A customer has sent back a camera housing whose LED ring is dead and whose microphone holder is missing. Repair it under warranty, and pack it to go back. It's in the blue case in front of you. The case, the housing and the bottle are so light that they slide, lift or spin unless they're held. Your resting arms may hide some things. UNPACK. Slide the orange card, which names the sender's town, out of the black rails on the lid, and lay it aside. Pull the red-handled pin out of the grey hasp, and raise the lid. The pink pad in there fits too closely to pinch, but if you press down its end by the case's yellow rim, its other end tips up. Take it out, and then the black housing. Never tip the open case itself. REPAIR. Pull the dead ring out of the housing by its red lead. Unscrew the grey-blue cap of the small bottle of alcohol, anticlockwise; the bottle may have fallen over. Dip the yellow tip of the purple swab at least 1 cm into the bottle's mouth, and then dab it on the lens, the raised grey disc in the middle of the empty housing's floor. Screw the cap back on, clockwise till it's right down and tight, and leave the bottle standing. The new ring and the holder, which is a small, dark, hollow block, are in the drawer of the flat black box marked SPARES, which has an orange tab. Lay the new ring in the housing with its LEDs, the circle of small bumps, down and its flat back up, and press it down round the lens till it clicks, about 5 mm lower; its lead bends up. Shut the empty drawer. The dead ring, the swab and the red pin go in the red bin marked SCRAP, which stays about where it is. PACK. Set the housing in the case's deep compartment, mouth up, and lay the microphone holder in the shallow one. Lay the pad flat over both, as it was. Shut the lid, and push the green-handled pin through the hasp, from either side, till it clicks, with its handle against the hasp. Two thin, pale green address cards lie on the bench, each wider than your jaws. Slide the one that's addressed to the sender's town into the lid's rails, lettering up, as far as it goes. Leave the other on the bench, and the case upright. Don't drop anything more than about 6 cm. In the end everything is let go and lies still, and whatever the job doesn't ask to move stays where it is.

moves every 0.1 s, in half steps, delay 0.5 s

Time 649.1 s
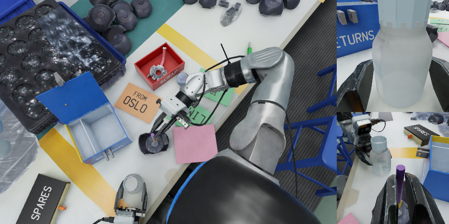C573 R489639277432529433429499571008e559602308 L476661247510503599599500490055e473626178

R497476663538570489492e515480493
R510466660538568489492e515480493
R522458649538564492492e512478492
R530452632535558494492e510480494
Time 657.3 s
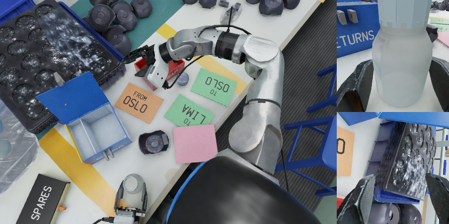C573 R473635321416552485446417512055e551598311 L476661247510503599599500490055e473626178

R620534548532470433500e482480500
R611518547528478440500e486482499
R597508543523484449500e489486499
R577502535519488460500e492488499
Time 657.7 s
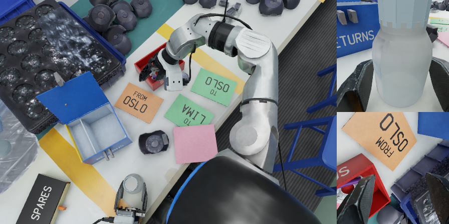C573 R487648321449584482423446465055e545594312 L476661247510503599599500490055e473626178

R551502523511494472500e494492500
R530502511505498485500e497496500
R518502506502500490500
R508502504
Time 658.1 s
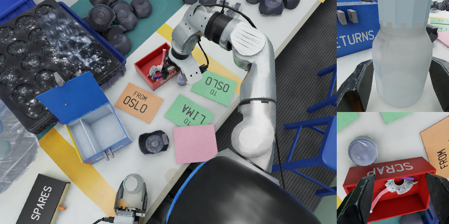C573 R505652329485599494419484443055e542591312 L476661247510503599599500490055e473626178

R507502502
R505500503
R505500503
R505500503
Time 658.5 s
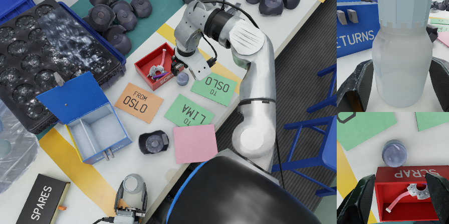C573 R513652332498600500420498439055e541590312 L476661247510503599599500490055e473626178

hold
hold
hold
hold
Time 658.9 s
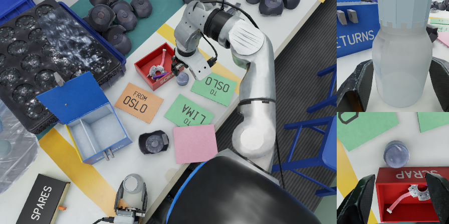C573 R513652332499600500421500439055e541590312 L476661247510503599599500490055e473626178

R500512500
R499524498
R499534498
R497534500
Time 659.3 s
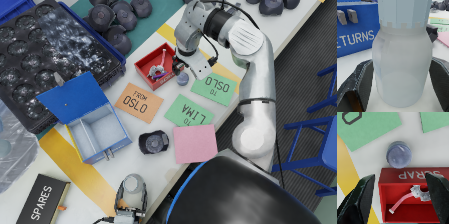C573 R514652333501600501420501439055e541590312 L476661247510503599599500490055e473626178

R496532501
R497522503
R497524503
R498528501
R498532501
